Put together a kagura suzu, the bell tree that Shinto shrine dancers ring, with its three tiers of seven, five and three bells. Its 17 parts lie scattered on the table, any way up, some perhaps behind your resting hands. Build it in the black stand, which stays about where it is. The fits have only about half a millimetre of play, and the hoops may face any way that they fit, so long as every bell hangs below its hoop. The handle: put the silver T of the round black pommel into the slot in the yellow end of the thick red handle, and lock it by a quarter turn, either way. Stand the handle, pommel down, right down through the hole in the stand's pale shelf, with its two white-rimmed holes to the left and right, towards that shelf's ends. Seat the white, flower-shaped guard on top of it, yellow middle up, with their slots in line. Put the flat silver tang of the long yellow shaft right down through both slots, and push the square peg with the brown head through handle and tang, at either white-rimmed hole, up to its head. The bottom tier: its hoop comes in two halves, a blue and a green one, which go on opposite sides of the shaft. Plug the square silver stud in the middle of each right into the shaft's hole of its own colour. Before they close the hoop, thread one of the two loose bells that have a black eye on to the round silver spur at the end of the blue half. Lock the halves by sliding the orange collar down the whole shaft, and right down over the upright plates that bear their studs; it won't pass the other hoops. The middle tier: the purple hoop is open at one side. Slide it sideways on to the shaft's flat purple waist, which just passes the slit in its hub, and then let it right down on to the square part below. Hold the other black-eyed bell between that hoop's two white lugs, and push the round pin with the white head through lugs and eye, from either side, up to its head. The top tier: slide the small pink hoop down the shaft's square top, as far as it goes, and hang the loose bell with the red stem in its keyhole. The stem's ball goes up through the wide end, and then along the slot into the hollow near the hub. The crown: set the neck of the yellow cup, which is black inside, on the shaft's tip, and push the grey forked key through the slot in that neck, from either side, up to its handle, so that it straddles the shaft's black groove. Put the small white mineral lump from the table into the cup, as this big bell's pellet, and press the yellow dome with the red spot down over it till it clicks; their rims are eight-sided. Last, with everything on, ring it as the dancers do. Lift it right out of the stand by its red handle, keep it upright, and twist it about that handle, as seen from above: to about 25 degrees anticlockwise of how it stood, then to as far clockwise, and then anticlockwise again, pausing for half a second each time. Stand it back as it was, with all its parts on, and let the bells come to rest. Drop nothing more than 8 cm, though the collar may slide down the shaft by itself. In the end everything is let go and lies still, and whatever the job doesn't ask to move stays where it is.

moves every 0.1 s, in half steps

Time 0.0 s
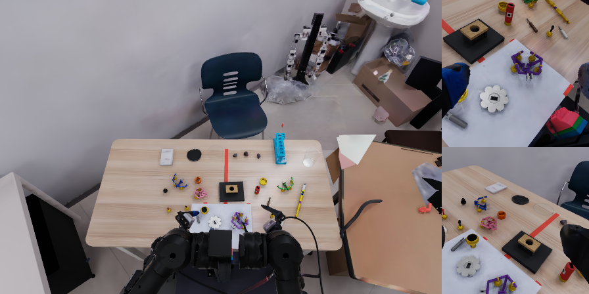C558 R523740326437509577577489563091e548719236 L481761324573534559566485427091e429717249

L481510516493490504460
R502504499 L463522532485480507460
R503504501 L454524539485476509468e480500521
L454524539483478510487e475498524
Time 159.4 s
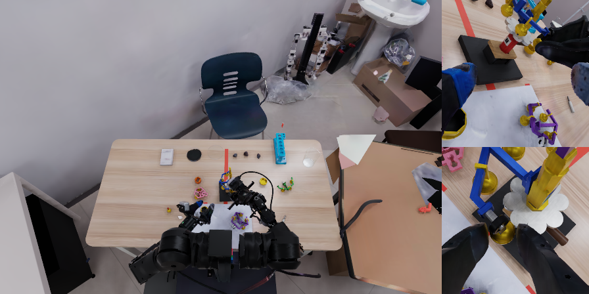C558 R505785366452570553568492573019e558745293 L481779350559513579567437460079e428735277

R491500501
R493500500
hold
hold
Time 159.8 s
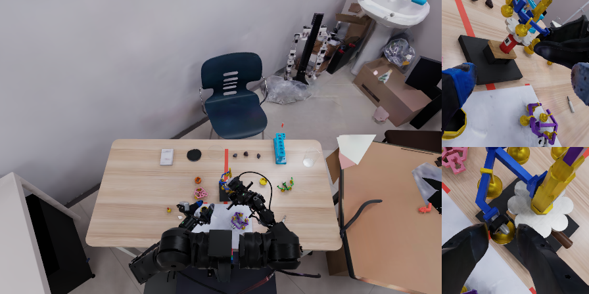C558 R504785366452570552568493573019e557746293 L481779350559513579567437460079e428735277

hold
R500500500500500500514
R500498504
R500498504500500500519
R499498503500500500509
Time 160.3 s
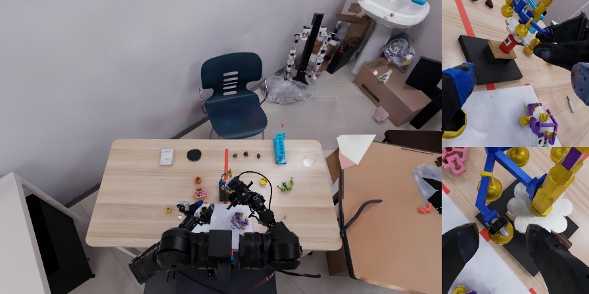C558 R504784366452570552568492573036e557746293 L481779350559513579567437460079e428735277

R501500502500500500505
hold
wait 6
R515482486
R529466471
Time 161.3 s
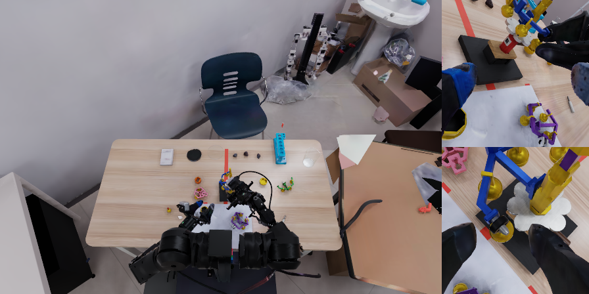C558 R505782365452570552568492573039e558745292 L481779350559513579567437460079e428735277

R538470477503508501494
R541490487500516500494
R554502496501526502500
R570504500503536501500
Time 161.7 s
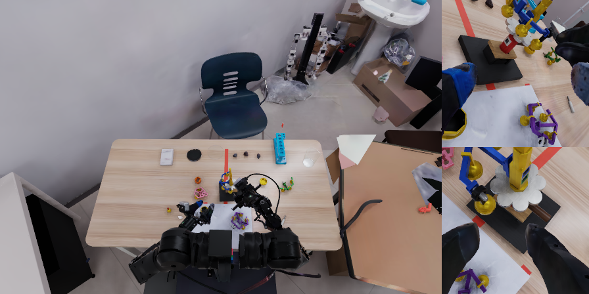C558 R514780364458569559577492563034e562745286 L481779350559513579567437460079e428735277

R576510499503540501500
R572508499501538502500
R572510499501538502500
R571508502502538503500
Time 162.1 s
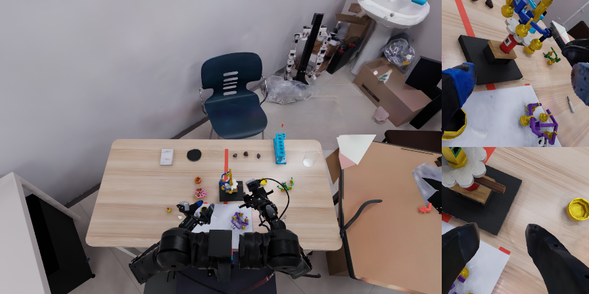C558 R526781365473568568590493543034e562744280 L481779350559513579567437460079e428735277

R571512502501538502500
R571514502501540502500
R558512500501532502500
R547512497499526503500
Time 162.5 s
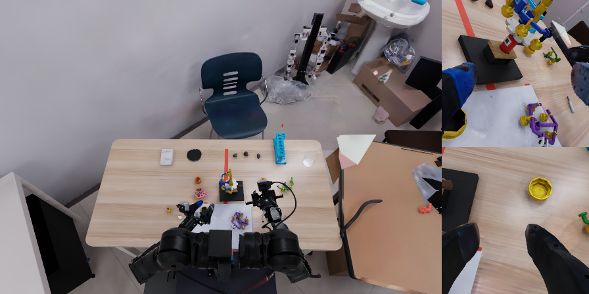C558 R540783366491566574598494517034e561744276 L481779350559513579567437460079e428735277

R537508499499520503500e482506490
R528506500501516502500e483506491
R531508498501518502500
R538510498500522500500
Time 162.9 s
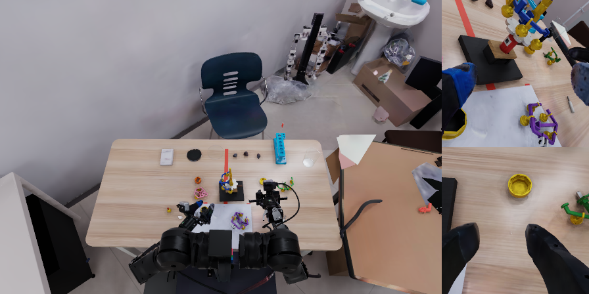C558 R546784367499565576600495505034e559745275 L481779350559513579567437460079e428735277

R557512501501532502500
R567514502501536502500
R573512505501540502500
R571510509502540503500
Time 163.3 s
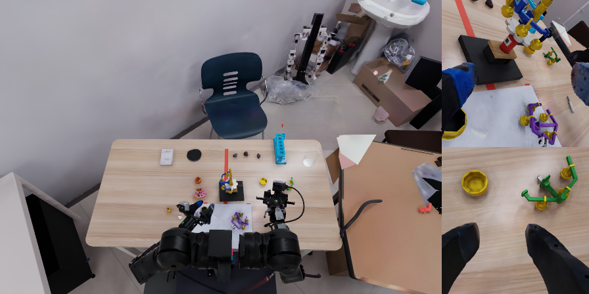C558 R559787367518566573598496480034e556746275 L481779350559513579567437460079e428735277

R568508513505538504500
R563508509504536502500
R544508504501526502500
R534508505501518502500
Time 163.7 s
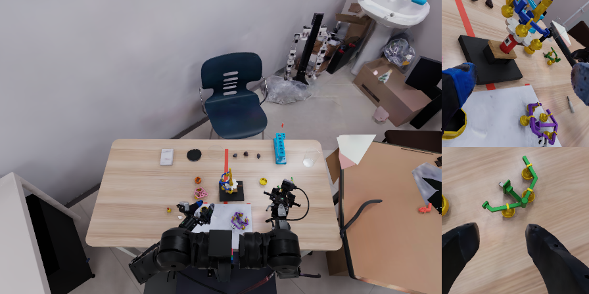C558 R570788369532565569592497461034e553747279 L481779350559513579567437460079e428735277

R532508507503518501500
R531508505503518501500
R515506502501510502500
R507504503
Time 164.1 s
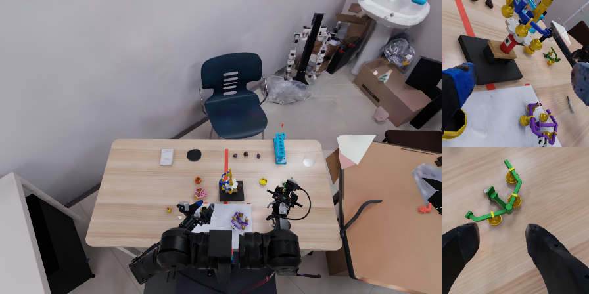C558 R574790370537564567588498453034e552748281 L481779350559513579567437460079e428735277

R505508504
R503512505
R503514505
R501514506
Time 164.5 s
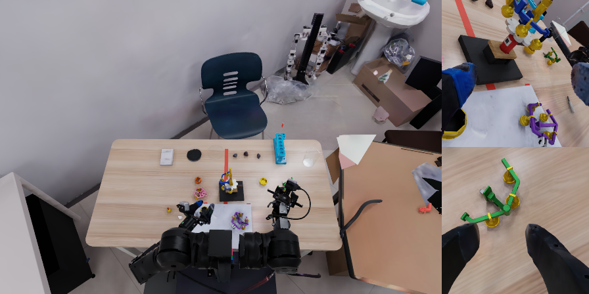C558 R575792370538564566588498452034e552748282 L481779350559513579567437460079e428735277

R502514508
R503512505
R502506503
hold
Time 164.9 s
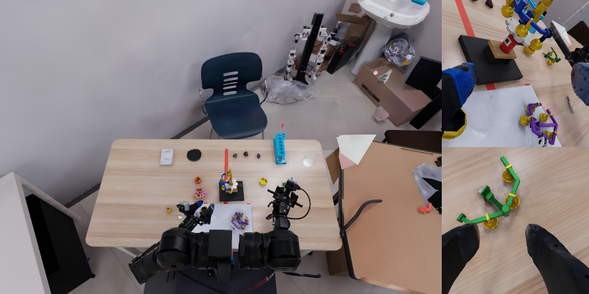C558 R576794371538564566588498452034e552748284 L481779350559513579567437460079e428735277

hold
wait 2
R499502503
hold
R499502503
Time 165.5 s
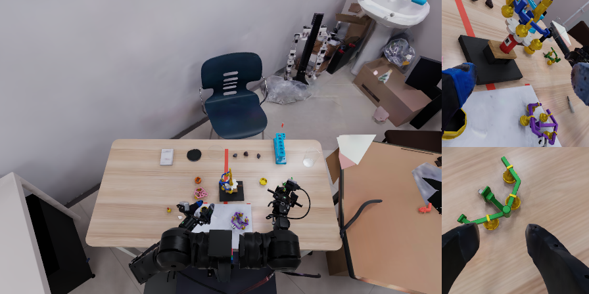C558 R576794372538564567588498452034e552748284 L481779350559513579567437460079e428735277

R501508506
R503516510
R507522515
R509522515
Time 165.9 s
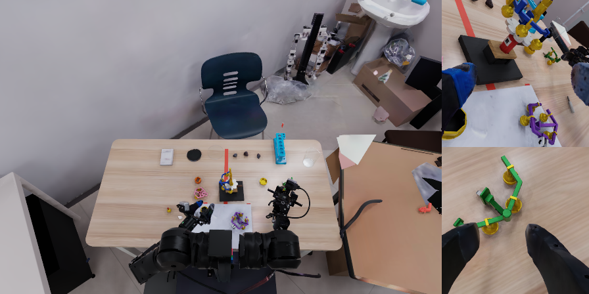C558 R577798374538564567588498452034e551748287 L481779350559513579567437460079e428735277

R509518515
R505510509
R504508507
R505508509
